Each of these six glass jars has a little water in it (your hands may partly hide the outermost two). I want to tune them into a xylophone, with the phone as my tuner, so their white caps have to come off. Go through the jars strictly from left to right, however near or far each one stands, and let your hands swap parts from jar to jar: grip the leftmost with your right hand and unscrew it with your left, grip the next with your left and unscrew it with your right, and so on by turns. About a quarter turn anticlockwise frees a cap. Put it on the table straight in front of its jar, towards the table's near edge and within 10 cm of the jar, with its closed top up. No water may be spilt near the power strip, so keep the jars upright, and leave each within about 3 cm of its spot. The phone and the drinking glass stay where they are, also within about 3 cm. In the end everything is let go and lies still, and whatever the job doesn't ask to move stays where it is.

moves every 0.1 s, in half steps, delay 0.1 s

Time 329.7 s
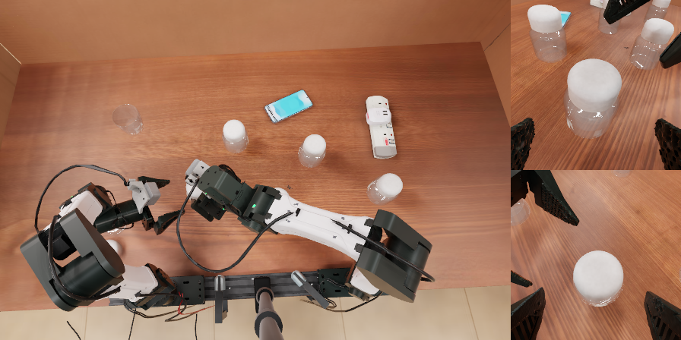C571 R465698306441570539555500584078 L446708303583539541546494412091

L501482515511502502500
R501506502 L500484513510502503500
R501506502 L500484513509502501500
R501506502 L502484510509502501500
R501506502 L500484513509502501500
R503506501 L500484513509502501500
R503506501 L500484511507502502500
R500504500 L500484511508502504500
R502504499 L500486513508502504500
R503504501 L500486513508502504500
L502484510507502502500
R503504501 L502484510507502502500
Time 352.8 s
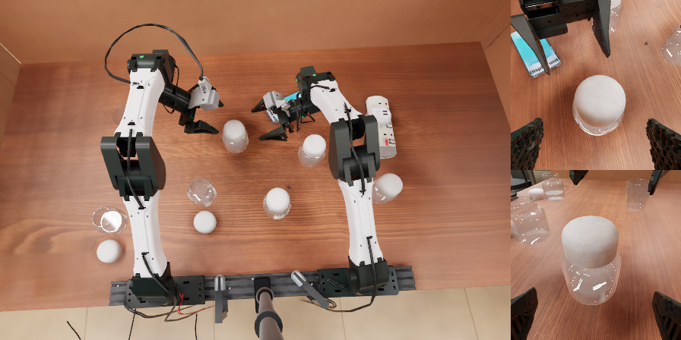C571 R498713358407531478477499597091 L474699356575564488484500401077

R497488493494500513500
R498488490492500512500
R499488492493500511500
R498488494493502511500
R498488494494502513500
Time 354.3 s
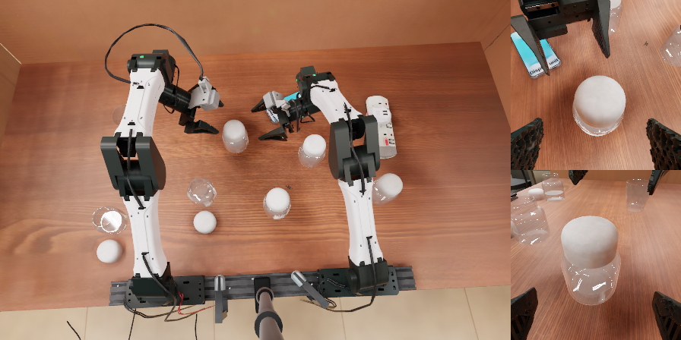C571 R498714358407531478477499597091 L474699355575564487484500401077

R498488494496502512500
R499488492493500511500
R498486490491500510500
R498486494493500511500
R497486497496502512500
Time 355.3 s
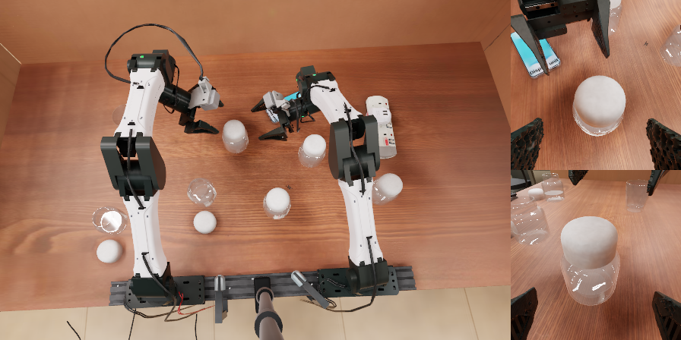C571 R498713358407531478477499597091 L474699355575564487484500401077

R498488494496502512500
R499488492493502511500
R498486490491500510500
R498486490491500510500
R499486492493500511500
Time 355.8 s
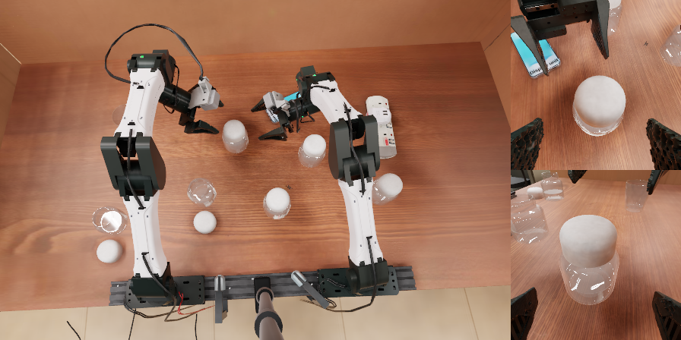C571 R498714358407531478477499597091 L474699355575564487484500401077

R498486494496502512500
R498486494496502512500
R497486493493502511500
R498484490491500510500
R498484490491500510500
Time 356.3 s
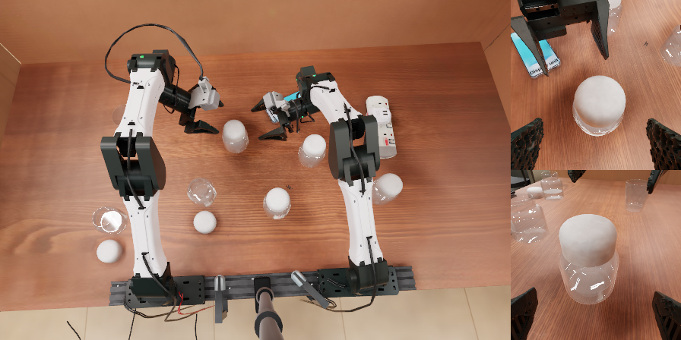C571 R498714358407531479477498597091 L474699355575564487484500401077

R497484493493500511500
R499486496496502512500
R498486494496502512500
R484488491495498515500 L509504501504504499500
R472488487493494515500 L520508503508510499500
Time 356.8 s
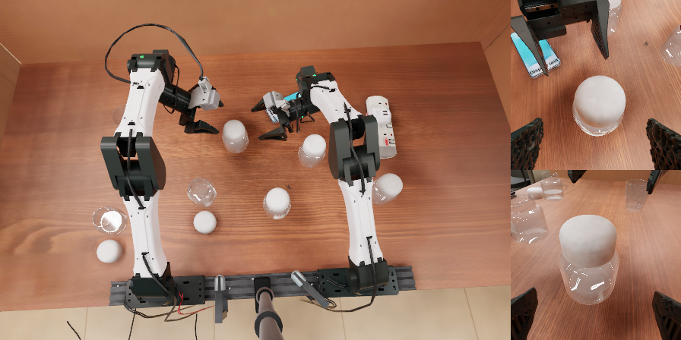C571 R498714358407531479477497597091 L474699355575564487484500401077

R451500482493490515500 L532524501506516500500
R439514480495486515500 L540540498507520502500
R438524476493484511500 L538554499505522502500
R441528475494484507500 L535562497503520501500
R454522479498486507500 L525560499503518501500
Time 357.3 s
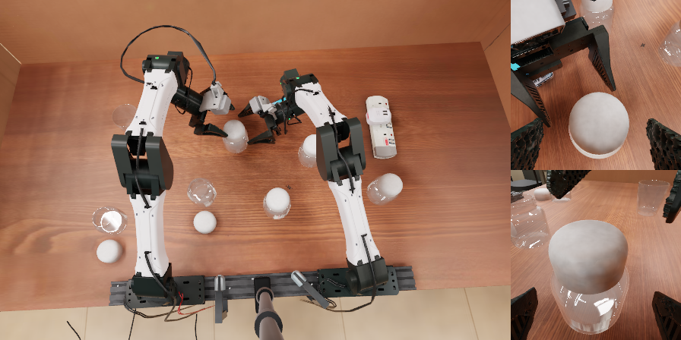C571 R486719355410529469467499594091 L483704353574564480473502404077

R461514482498488507500 L521550499503516501500
R474506488498492507500 L512538504505512502500
R484504491498496507500 L507528506505508502500
R493504492498498505500 L503526501499504503500
R496504495496500506500 L499526496493502503500
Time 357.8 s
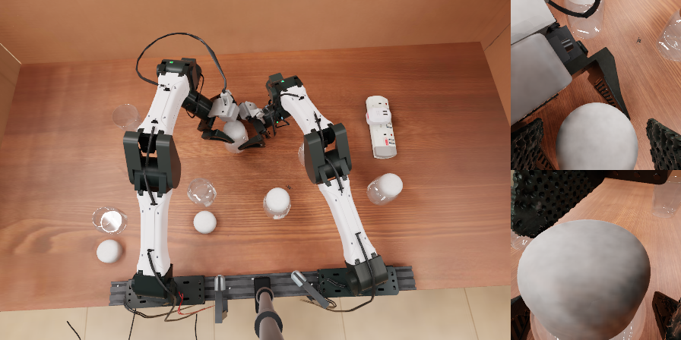C571 R481721353412529464462499592091 L486709352573564476467502406077

R498504494496500506500 L499526496494502502500
R498502494496500506500 L497526499
R498502494496500506500 L498522501
R497502493493500505500 L498522501
R499502492493500505500 L498522501
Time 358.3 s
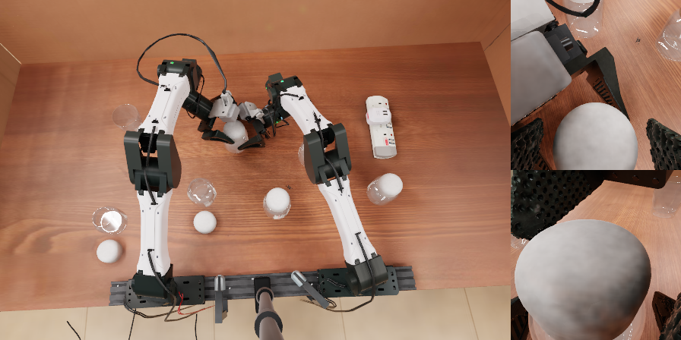C571 R481721353412529464462498592091 L486709352573564475467501406077

R499502492493500505500 L498522501
R498502494496500506500 L498522501
R498502494496500506500 L498522501
R500502494493500505500 L498522501
R500502494493500505500 L498520501
R498502494496500506500 L498512501
R500500494494500507500 L499504503
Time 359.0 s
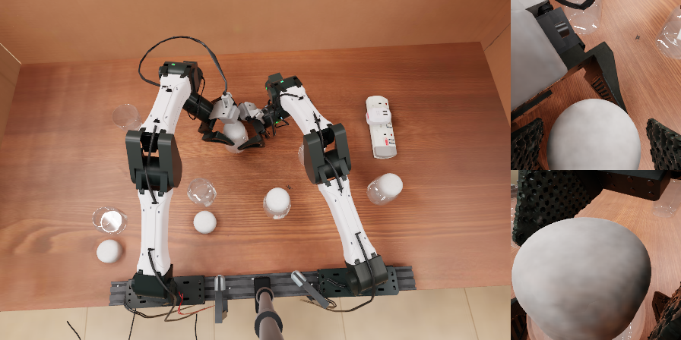C571 R481722353412530464461498592091 L486712352572564474466499406077

R500500494494500507500
R498500494496500506500
R498498494496500506500
R500498494494500507500
R500498494494500507500
R498498494496500506500
R498498494496500506500
R498498494494500507500
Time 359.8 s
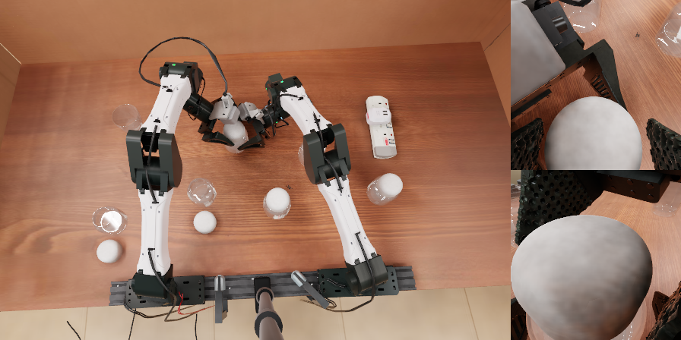C571 R481722353412530464461499592091 L486712352572564474466499406077

R500498494494500507500
R498498494496500506500
R500498494496500506500
R500498494494500507500
R499498492494500507500
R498496494496500506472 L500500500500498500470
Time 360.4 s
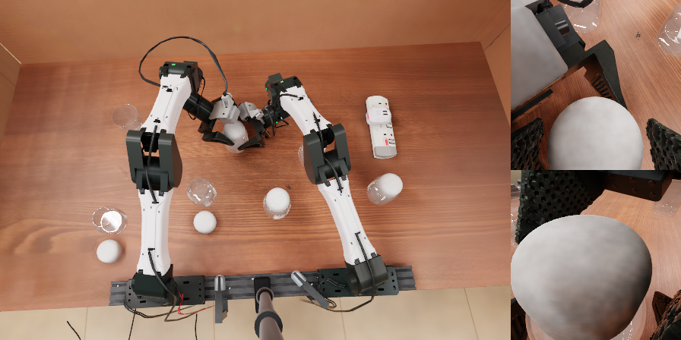C571 R481722353412530464461499592091 L486712352572564474466500406077

R498498494494500507472 L500498500500500500470
R498498494496502506487 L499500496498500501487
R499498496496502506488 L500498496496500500488
R501498491493500505488 L500498494496498500488
R501498491493500505488 L502500493
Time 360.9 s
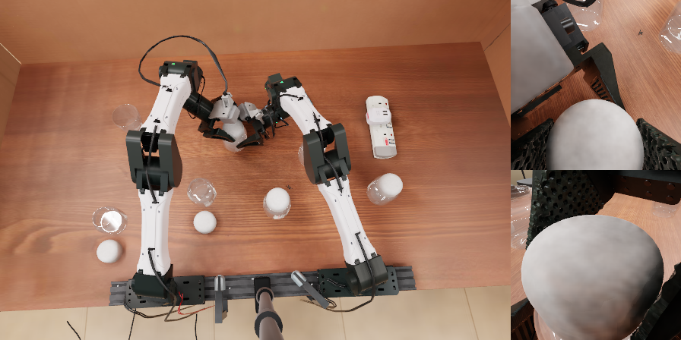C571 R480722353411529464462498592076 L485712353571565475466501406061

R500498494496500506490 L497486499499488496490
R500498494495500504490 L495472504502476495490
R502498493495500504490 L495472504500454494490
R502498493491502504490 L498474505497436493490
R502500493488502502490 L503478501490426491490
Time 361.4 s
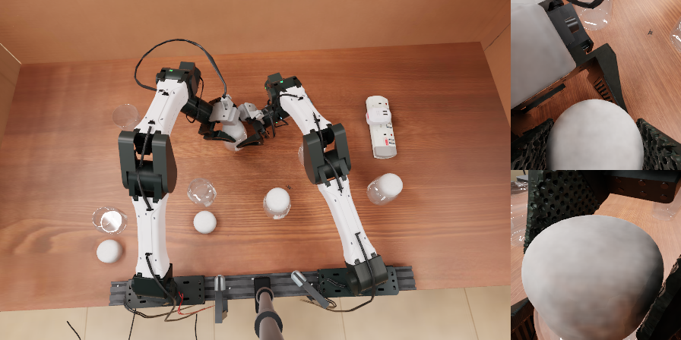C571 R480721353411529464460492592076 L486712353574566491480509403061

R502502489483502500490 L505480496482422492490
R500502487481502501490 L500482496478418491490
R499502485479502501490 L496482495478416493490
R496502484482502503490 L493482494478414493490
R496502484482502504490 L493482494478414493490
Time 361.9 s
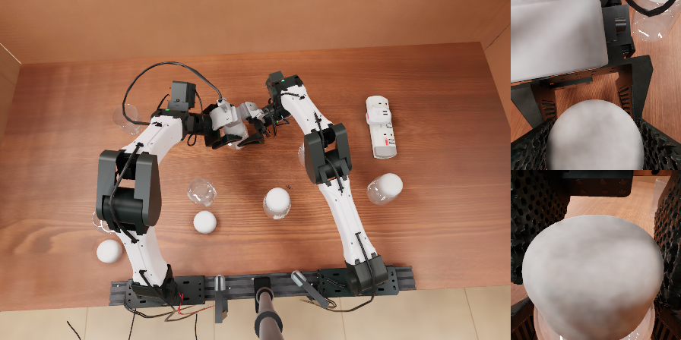C571 R481721354412531465461493592076 L486712355573562528528511404061

R496502484482502504490 L493482492479414491490
R496500484484502504490 L493482492483414489490
R497500486486500503490 L493482492485414489490
R497500486488500502490 L492480490489414487490
R496500491492500501490 L492480490491428486490
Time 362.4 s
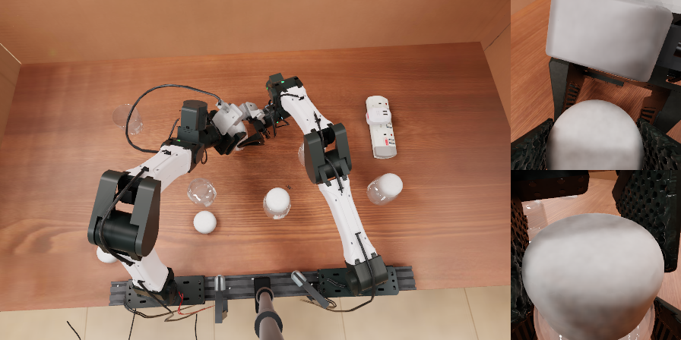C571 R481722353411529464462497592076 L485712356551563558572505431061

R497498493493500503490 L492482490494442489490
R496498491491500504490 L496474495496464491490
R497498493493500503490 L499464498501478491490
R497498493495500504490 L500450496502488493490
R495498493495500504490 L500440496504492492490
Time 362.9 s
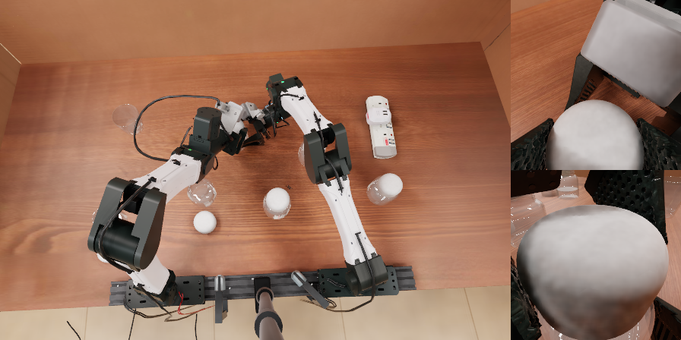C571 R481722353411529464462498592076 L484710356537564567586503449061

R497498493495500504490 L496430495504496494490
R500498494493500503490 L499440496506498493490
R500498494493500503490 L499452496506500493490
R499498496495500504490 L499466498504500494490
R499498496496500506490 L499468498504500494490
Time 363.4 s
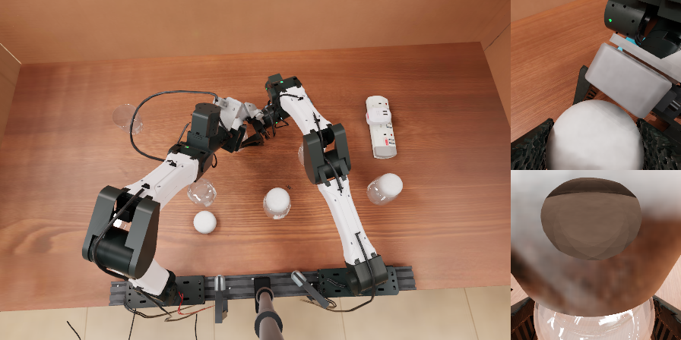C571 R481722353412529463461499592076 L484705356537564567587502450061

R499498496496500506490 L501468497504500494490
R499498496496500506490 L501468497504500494490
R500498496496502506490 L501468497504500494490
R499498496496502506490 L501468497506500493490
R500498494493500505490 L501470497504500494490
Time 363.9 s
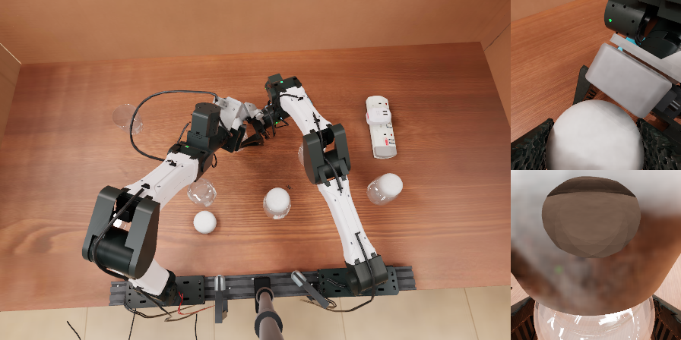C571 R480722353411527464462498592076 L484705356537564567587502451061

R502498493 L500470496504500494490
R502498495 L500470496504500494490
R500498496 L500470496504500494490
R500498496 L500470496504500494490
R500498496 L500470496504500494490
R500498496 L501470497504500494490
R500498496 L500470496504500494490
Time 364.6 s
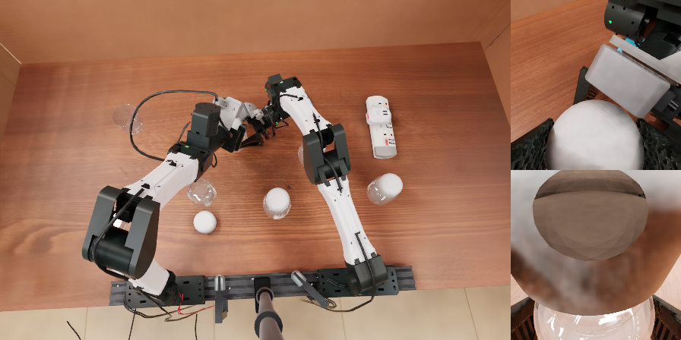C571 R480722353411528463461499592076 L484705355537564567587502450061

R500498496 L499474498505498496490
R500498496 L497478499505498496490
L496480500
L496480500
L496480500
L496480500
L496480500
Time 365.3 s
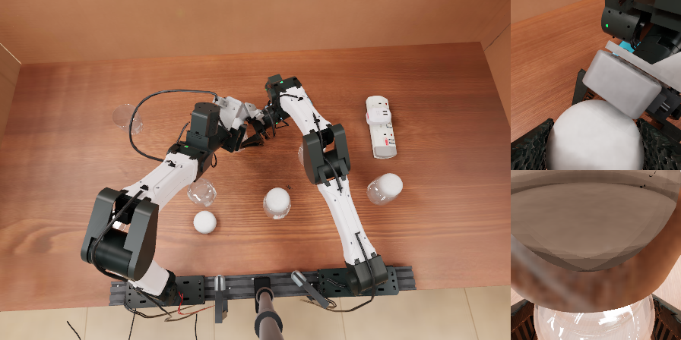C571 R481722352412528463461499592076 L485704355538564567586502449061

L496480500
L498482501
L498484501
L499486503
L499488503
